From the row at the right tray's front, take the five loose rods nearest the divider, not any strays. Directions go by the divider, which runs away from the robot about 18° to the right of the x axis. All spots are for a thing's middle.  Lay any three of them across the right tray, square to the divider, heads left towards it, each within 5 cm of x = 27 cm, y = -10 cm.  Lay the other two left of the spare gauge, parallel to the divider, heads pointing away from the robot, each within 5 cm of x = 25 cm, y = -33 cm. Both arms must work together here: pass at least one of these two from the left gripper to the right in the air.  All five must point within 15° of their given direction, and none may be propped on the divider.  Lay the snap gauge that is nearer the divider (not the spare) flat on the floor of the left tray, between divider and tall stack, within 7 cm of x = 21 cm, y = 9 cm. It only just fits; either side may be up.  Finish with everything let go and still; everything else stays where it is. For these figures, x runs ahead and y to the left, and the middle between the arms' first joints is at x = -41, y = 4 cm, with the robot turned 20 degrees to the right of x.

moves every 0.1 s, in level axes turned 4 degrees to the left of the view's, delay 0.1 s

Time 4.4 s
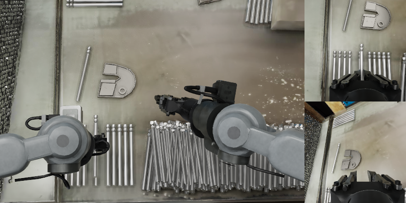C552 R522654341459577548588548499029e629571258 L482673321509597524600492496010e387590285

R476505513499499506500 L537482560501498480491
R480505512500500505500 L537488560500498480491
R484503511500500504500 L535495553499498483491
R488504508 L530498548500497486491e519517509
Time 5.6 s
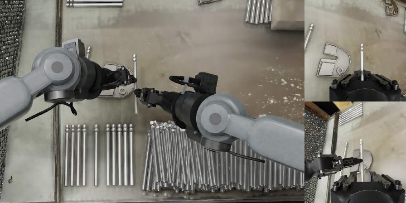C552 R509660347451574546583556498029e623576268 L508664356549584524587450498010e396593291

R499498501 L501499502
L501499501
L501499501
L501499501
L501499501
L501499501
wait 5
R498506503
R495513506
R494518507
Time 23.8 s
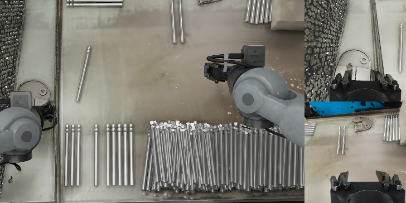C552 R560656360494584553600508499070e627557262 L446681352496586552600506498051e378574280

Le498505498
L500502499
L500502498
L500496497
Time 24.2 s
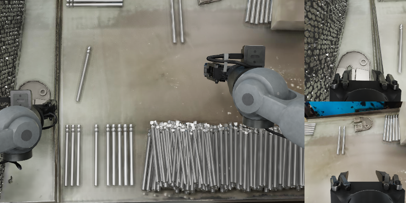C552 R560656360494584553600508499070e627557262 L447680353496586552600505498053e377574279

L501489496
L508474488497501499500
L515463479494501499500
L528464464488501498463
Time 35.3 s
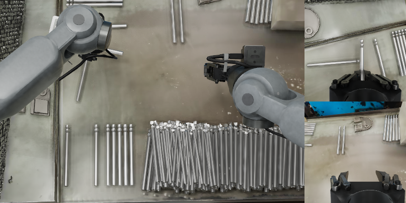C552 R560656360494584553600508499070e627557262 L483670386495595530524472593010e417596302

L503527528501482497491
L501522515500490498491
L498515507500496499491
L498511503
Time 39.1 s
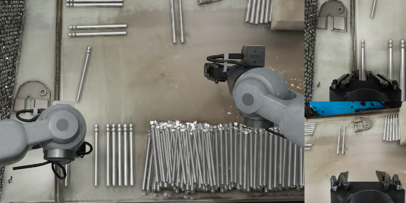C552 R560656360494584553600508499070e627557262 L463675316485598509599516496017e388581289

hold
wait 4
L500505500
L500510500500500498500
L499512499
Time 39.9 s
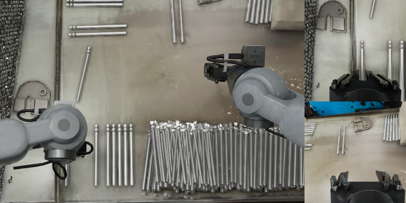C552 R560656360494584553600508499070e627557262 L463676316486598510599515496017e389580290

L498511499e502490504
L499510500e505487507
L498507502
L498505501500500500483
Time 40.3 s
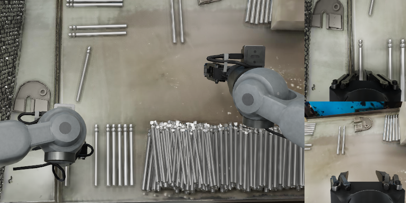C552 R560656360494584553600508499070e627557262 L463680316487599509599514496017e389578291

L499502500500500500483
L499501499500500500491
L499501499500500500491
L498501499500500500491
L499495501
L499488502500498500491
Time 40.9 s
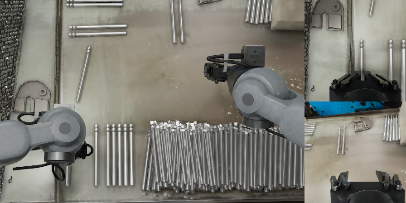C552 R560656360494584553600508499070e627557262 L463681316487599509599513496010e389577291

L505477518502490498491e501484503
L509470532504482496491e503483505
L513472550507475494491
L514479556508469493491
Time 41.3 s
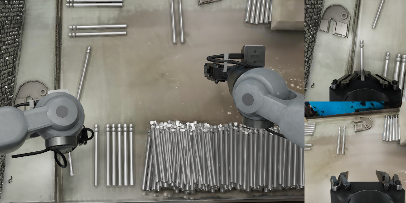C552 R560656360494584553600508499070e627557262 L466672324489599510598509515010e390574292

L516486559508467493491
L516490559508468493491e516521509
L516496558507468492491e519530508
L516500557506467492491
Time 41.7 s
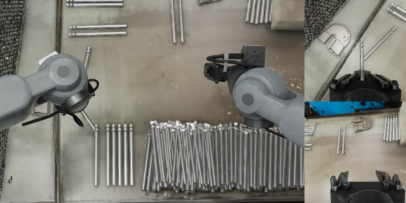C552 R560656360494584553600508499070e627557262 L471667344492598517585498552010e395576295

L515503558507467492491
L515504558507467492491e531532509
L513510557507467492491e536540507
L516515554506467491491
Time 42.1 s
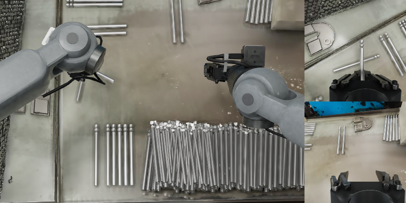C552 R560656360494584553600508499070e627557262 L479667370494597525546480586010e408588300

L513521549505470493491
L510524546505473494491e547534502
L504525529503482496491e536533496
L502525512500490497491
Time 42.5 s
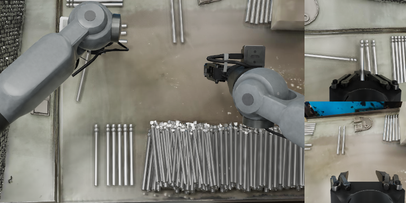C552 R560656360494584553600508499070e627557262 L485674389492595531509469595010e424599302

L498516506500495499491
L499510503
L499505501e504508497
L499503500e503507497
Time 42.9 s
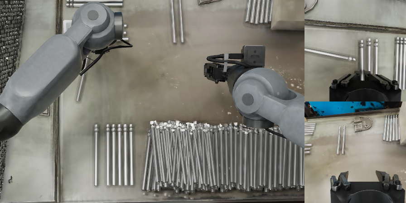C552 R560656360494584553600508499070e627557262 L485680392492595531502469595010e429605301

L501501498
L500501499
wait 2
L500500500500500500514
L500500500500500500507
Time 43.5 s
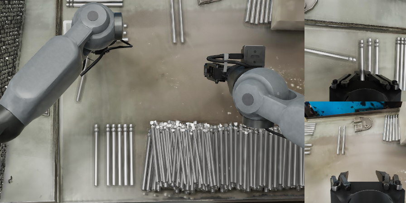C552 R560656360494584553600508499070e627557262 L485681392492595531502469595010e429606300

L500500500500500500505
hold
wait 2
L500493497499501500500
L500484495499502500500
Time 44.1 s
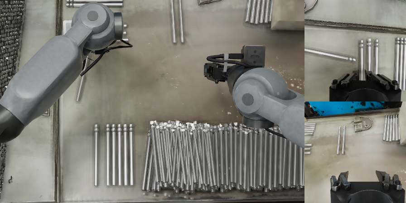C552 R560656360494584553600508499070e627557262 L485681391492595531502469595017e428606300

L500467487501513500500
L500456478501524500500
L500459466501529500540
L503465459501530500540e457494485
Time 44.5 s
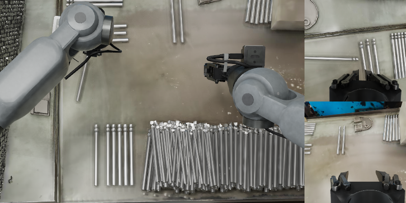C552 R560656360494584553600508499070e627557262 L484671386497595530518470594017e420602300

L503480463501519500540e470498487
L503488474501508499524
L503496486500503499512
L500500495
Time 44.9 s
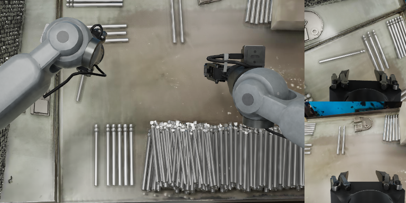C552 R560656360494584553600508499070e627557262 L485661373506595532542469585065e407600295

hold
hold
hold
hold
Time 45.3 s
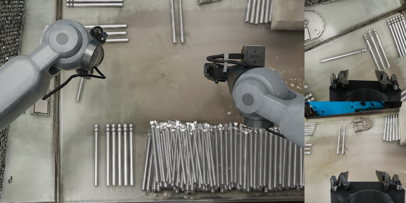C552 R560656360494584553600508499070e627557262 L485661372506595531543469585069e406600295

hold
hold
hold
hold
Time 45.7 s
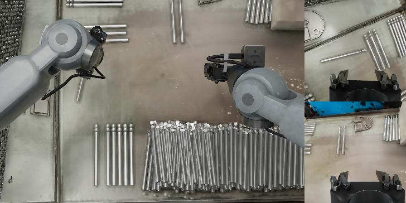C552 R560656360494584553600508499070e627557262 L485661372507595531543469585069e406600295

hold
hold
hold
hold
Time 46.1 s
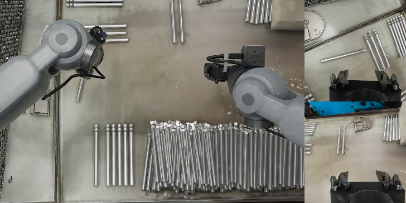C552 R560656360494584553600508499070e627557262 L485661372507595531543469585069e406600295

done
